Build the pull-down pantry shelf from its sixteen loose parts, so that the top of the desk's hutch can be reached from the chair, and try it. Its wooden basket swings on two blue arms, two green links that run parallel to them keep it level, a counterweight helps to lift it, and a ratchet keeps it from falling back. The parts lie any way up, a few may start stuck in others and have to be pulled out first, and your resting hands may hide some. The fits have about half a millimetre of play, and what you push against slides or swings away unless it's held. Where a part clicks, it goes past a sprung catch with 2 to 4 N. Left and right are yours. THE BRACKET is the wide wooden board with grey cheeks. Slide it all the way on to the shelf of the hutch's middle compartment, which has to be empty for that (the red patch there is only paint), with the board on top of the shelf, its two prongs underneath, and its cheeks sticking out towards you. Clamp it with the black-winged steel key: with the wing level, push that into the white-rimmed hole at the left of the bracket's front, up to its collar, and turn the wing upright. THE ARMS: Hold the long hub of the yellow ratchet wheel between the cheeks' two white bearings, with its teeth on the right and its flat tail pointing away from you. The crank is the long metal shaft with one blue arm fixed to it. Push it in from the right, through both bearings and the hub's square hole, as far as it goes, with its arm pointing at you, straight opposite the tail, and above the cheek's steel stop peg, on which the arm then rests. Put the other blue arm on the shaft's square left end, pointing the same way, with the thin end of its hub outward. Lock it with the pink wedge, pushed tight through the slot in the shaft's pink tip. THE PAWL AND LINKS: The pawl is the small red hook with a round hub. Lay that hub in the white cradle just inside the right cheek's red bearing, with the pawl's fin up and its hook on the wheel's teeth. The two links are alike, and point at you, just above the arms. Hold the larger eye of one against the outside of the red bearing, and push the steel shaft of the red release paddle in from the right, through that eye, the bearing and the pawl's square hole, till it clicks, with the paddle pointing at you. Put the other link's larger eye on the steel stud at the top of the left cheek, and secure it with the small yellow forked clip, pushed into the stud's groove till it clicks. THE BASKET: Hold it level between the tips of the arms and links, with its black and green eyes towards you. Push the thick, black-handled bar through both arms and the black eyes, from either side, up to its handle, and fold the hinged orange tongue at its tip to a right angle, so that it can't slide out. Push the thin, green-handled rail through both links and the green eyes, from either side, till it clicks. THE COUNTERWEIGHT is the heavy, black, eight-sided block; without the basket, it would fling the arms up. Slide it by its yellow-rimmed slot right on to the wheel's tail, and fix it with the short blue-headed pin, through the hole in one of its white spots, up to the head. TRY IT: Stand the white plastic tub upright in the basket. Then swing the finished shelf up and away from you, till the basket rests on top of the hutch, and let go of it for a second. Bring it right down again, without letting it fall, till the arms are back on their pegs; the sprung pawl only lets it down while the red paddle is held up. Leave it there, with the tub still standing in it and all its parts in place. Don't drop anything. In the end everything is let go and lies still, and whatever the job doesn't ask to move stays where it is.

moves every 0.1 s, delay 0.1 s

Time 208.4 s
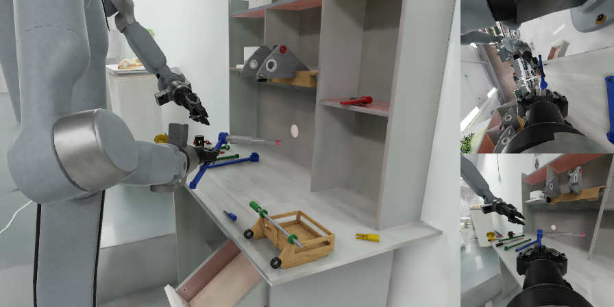C516 R490572502535516592594497465008e455530347 L485555524551531420509591541029e393455587

R476490511502489497493
R474489512502488497493
R477490511502490497493
R487493507501494498493e499502502
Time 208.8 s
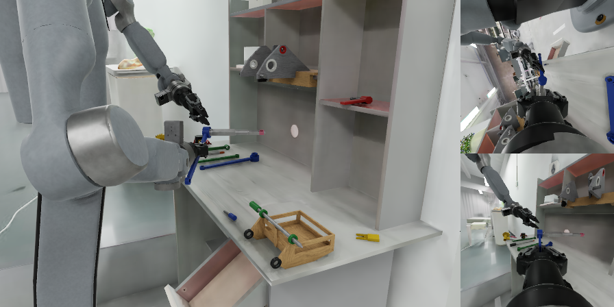C516 R479569507518513597598493482008e458530348 L485555524551531420509591541029e393455587

R488494506501495499493e498503502
R489493506502495499493
R488493506502495498493
R490494506501496498493
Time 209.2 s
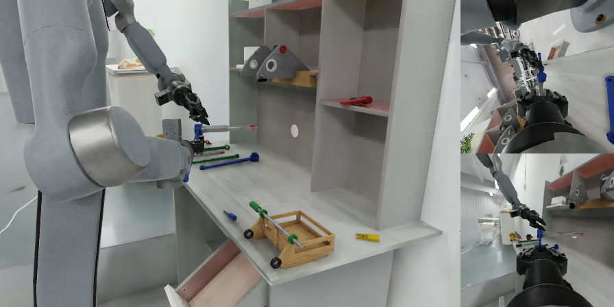C516 R475568509512512599599492489008e459530349 L485555524551531420509591541029e393455587

R491495505501496499493
R492495504501497499493
R494495504501497499493
R493495504501497500493
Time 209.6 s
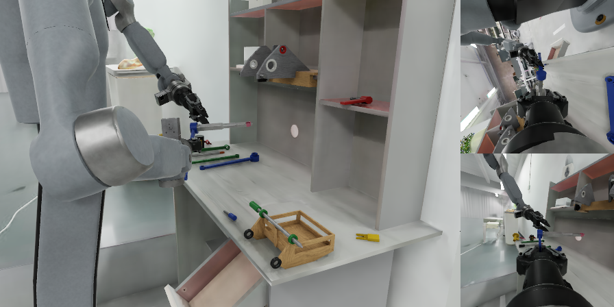C516 R471567510507512599599490494008e460530349 L485555524551531420509591541029e393455587

R494495504501498500493
R494496503501498499493
R496496502
R498496502
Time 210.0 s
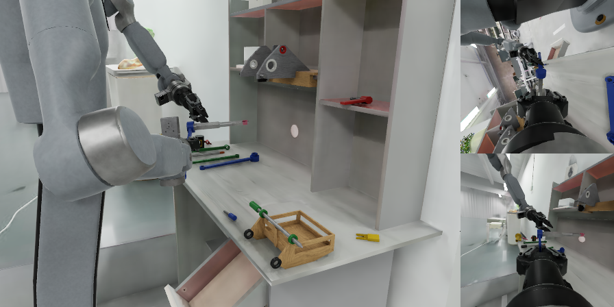C516 R469566511505511599599490496008e460531350 L485555524551531420509591541029e393455587

R498497501
R499497501
R499497501
R499497501
R499497501
R499497501
R499497501
R499498501
R499498501
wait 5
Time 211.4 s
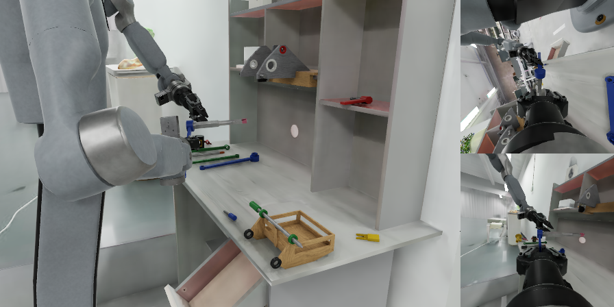C516 R469565511504511599599490497008e460531350 L485555524551531420509591541029e393455587

hold
L505502493
L508504488
L507501490
L506501493
L506502493
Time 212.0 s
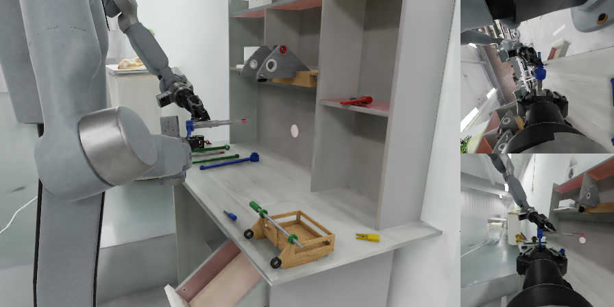C516 R469565511504510599599490497008e460531350 L487557521551532420509591541029e396455586

L506501492
L504500496
L504500496
L505501496
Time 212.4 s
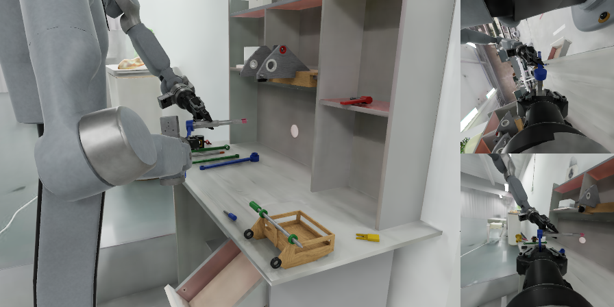C516 R469565511504510599599490497008e460531350 L488557518551532420509591541029e399456586

L505501494
L504501495
L503500497500500499471
L502499499500500499471
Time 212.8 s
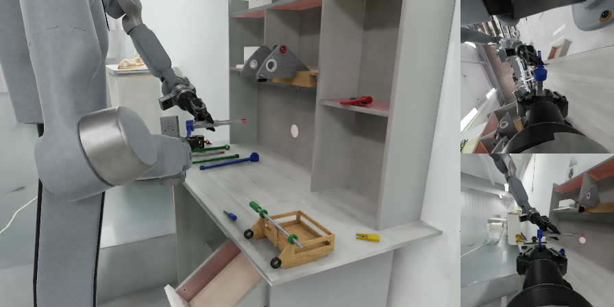C516 R469565511504511599599490497008e460531350 L489558516550531419509591541017e400456586

L502499501500500500483
L502499502500500500486
L502499502500500500486
L501500502500500500486
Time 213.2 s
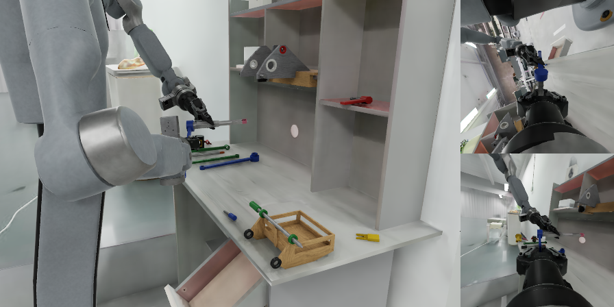C516 R469566511505511599599490497008e460531350 L489558516550531419509591541015e401457586

L501500502
L502499502
L502499502
L501500502
L501500502
L502500502
L502500502
L501500502
L501499502
L502499502
L501500502
L501500502
L502499502
L502499502
L501500502
L501500502
L502499502
L502499502
L501500502
L501500502
L502499502
L502499502
L501500502
L501500502
L502499502
R500500500500500500514 L502499502
R500500500500500500512 L501500502
R501502500499500500509 L502499502
R502504499 L502499501
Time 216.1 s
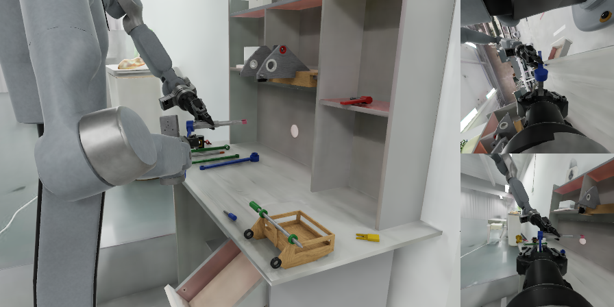C516 R469564512504510599599489497018e460531350 L489558516550531419509591541015e401457586

R502503499 L502499501
R501503499 L502498501
R502504499 L502498501
R502504499 L502498501
R502504499 L502498501
R502504499 L502498501
R502504499 L502498501
R501503499 L502498501
R501502499 L502498501
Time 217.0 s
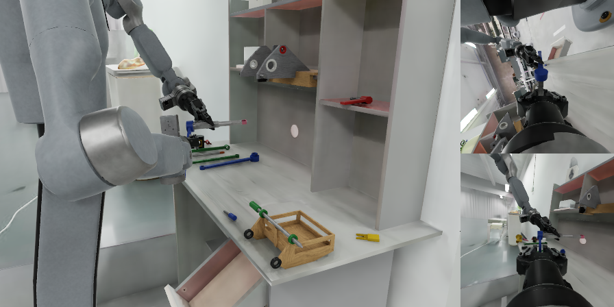C516 R469565512504510599599489497018e460531350 L489558516550532419509591541015e401457586

R501502499 L501498500
hold
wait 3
L498503515504494497490
L496506530508489493490
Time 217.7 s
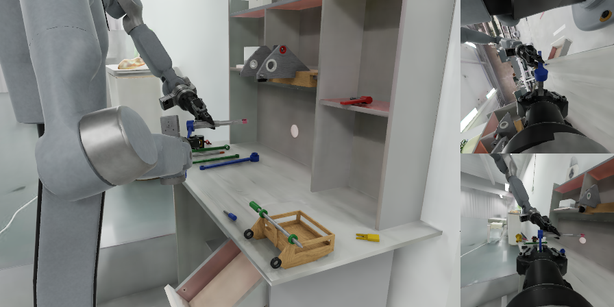C516 R469565511504511599599489497018e460530350 L490558517552532420510590542015e399456586

L494506522506492496490
R499499488 L494502519505492496490
R498498476 L494500528507488493490
R498498481 L492503522505491496490
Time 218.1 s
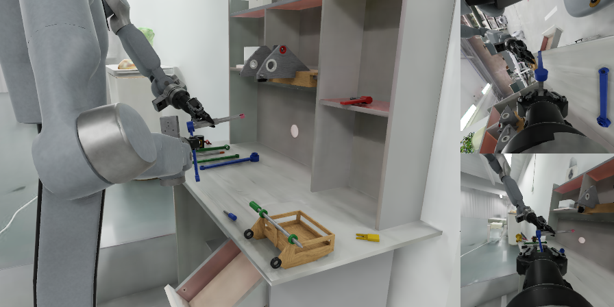C516 R469565508504511599599489497019e460529348 L489559529566534433510584553015e386457587

R499496483501500502500 L493496518504492495490
R499494478502500503500 L494490526507488492490
R499496479502501506531 L488491529507485492490
R498494485504501511531 L488485524505486490490
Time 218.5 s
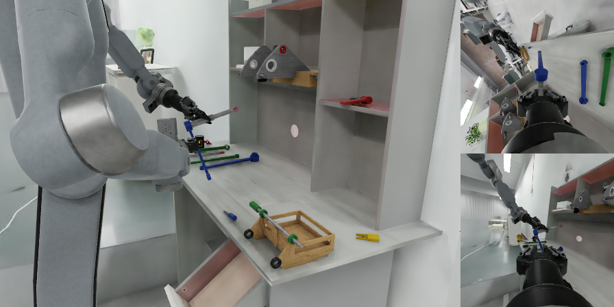C516 R469564499505509599600495496028e459523341 L484557542581533451508577564015e364462583

R498491492506501515521 L489483522504486489490
R499492495506501516506e491502498 L489484523503485488490
R499492498506500516500e491503499 L489483520501486487490e466517479
R500492499506500517500 L487487518500487487490e478512485
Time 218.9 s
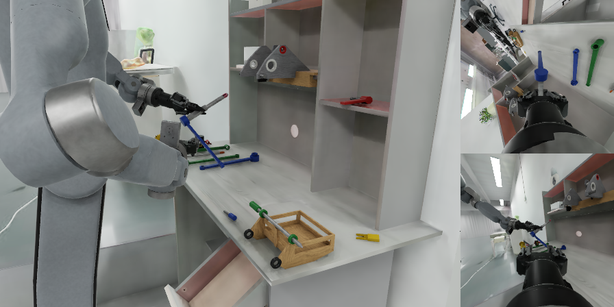C516 R468560496504501600598519496049e458522339 L480549553594519471507572569015e340474573

R502490499505500517500 L486492513497489487490
R502490498505500518500 L488494510494491487490
R503488498504499518500 L492496505490494488490
R504488498504499517500 L495498499487497489490e486542475
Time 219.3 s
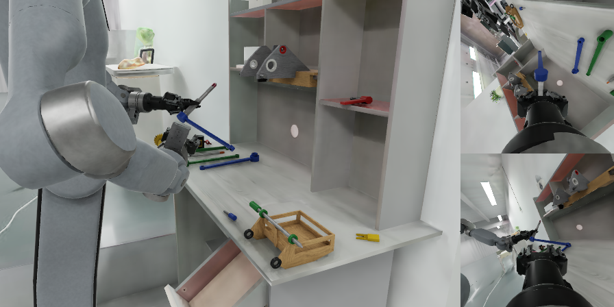C516 R469556496504496600591542498049e457522339 L475545557598500482512575565015e334482568

R507483499504499517500 L499499492486500491490e491539478
R507482499503498518500 L503499489484502493490
R508479500503497517500e498497497 L506497485483505495490
R509478501502497517500e498498497 L507496482483506496490
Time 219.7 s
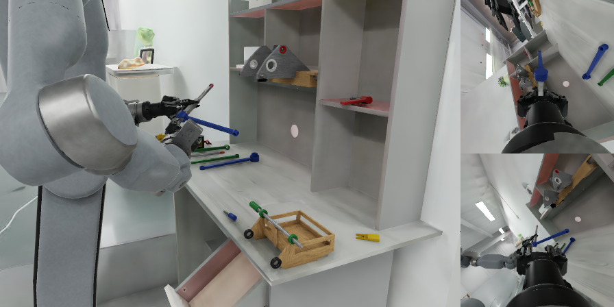C516 R472550495504493600575566502049e458521338 L475544553597484483523586546015e331496560

R507478503501498517500 L508495480483506497490
R503477505500497517500 L509494479483506497490
R498481512498497517500 L510493478483507498490
R494484518497497516500 L510492478483508499490
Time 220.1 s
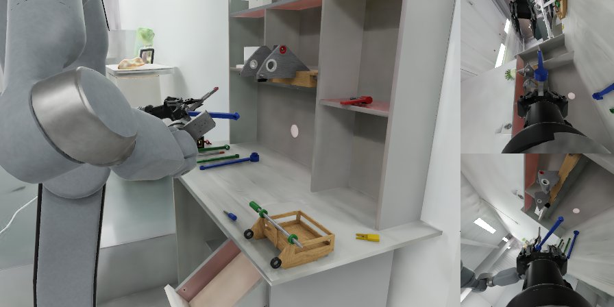C516 R475542497502495600552585503049e458521338 L479541543594473480530594517015e334505557

R485491525497497514500 L509491480485507500490
R483496526496497511500 L507492483487506501490
R483499523496497509500 L506494485490506501490
R491497513499499504500e494511509 L503497491495503500490
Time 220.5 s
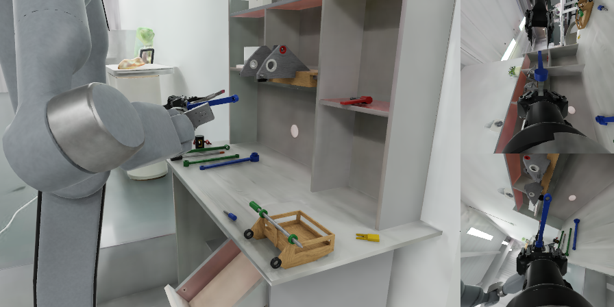C516 R470541506500502600537593499049e458524342 L482539537593470477531595498015e336508556

R493498511500499502500e493511509 L501500497
R495501513498500502500
R496500513
R495498511500499501500
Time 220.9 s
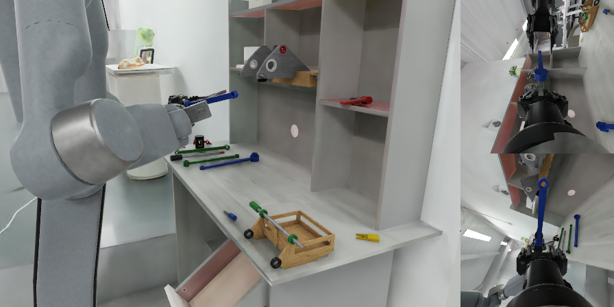C516 R468541511499504600534594497049e457529346 L483538536592469477531595495015e336509556

R495500509
R497501508499500501500
R497501507
R496499507500499501500
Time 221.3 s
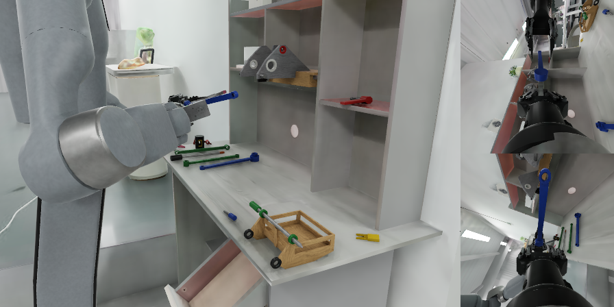C516 R467542514499505600533594496049e457531349 L483538536592469477531595495015e336509556

R496499507
R497500506499499501500
R498500503
R499499501
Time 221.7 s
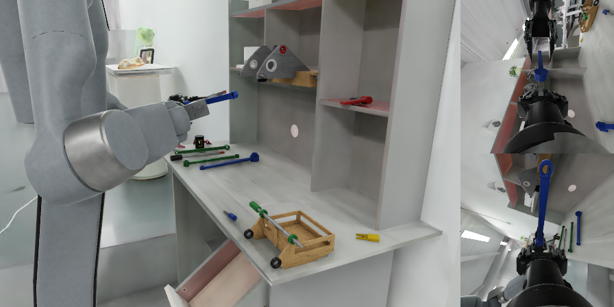C516 R466542516498506600531595495049e457533351 L483538536592469476531595495015e336509556

hold
R499499501
R499499501
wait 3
R499501508500501501500
R500502515
R500501513
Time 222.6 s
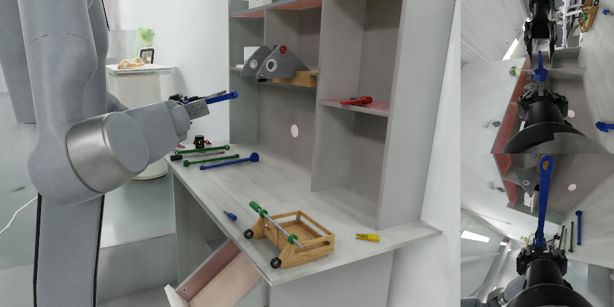C516 R466542518498506600531595495049e457534353 L483538536592469476531595495015e336509556

R501502510
R501502510
R500501509
R500501506
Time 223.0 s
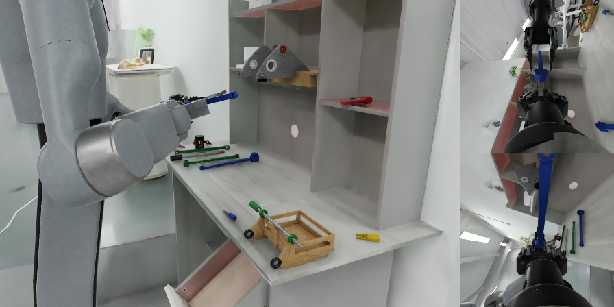C516 R466542523498506600530595495049e457537357 L483538536592469476531595495015e336509556

R500501505
R501501505
R500501506
R500501507
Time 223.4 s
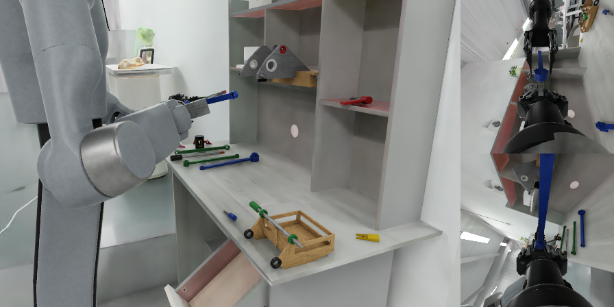C516 R466542525499505600530595495049e457538360 L483538536592469476531595495015e336509556

R500501506
R500501503499500500460
R500501500499500500460
R500499500500500500463
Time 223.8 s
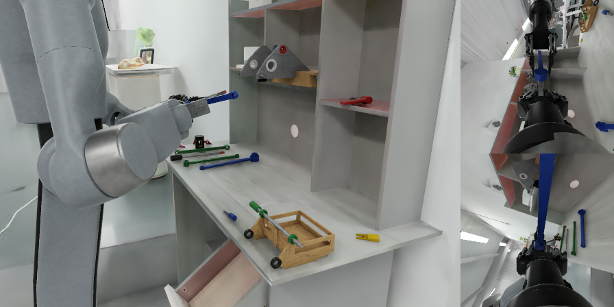C516 R466543527499506600530595494037e457539361 L483538536592469476530595495015e336509556

R500499500500500500465e495502500
R500500500500500500465
R500500500500500500465
hold
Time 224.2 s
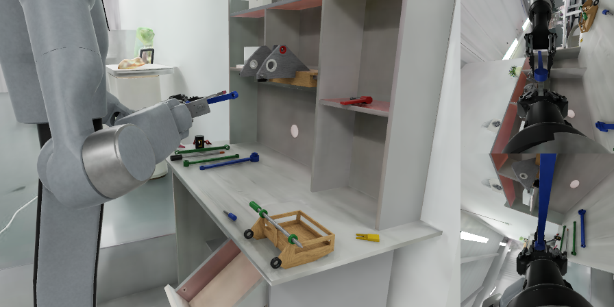C516 R466543527498506600530595494036e456539362 L483538536592469477531595495015e336509556

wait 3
L500500500500500500514
L500500500500500500512
L500500500500500500509
hold
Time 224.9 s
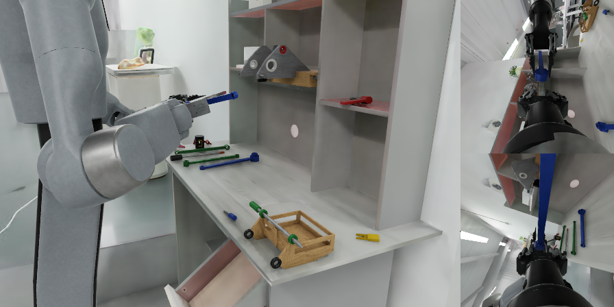C516 R466543527498507600530595494036e456539362 L483538536592469476531595495026e336509556

hold
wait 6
L488504503
L477508506
L472514510
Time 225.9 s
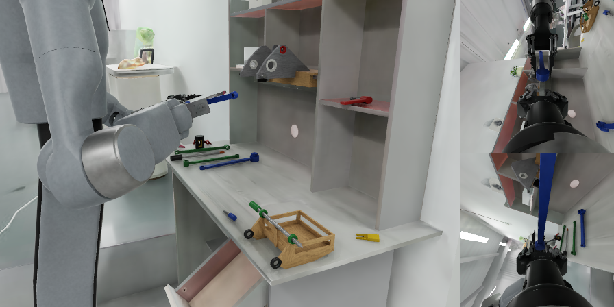C516 R466543527498507600530595494036e456539361 L478539537592468476531595494026e335507556

L472514512500499502500
R502495493499501494490 L475517517501497503512
R504490487498501488490 L478519522502495504512
R502490488498500489490 L483516521502495504508
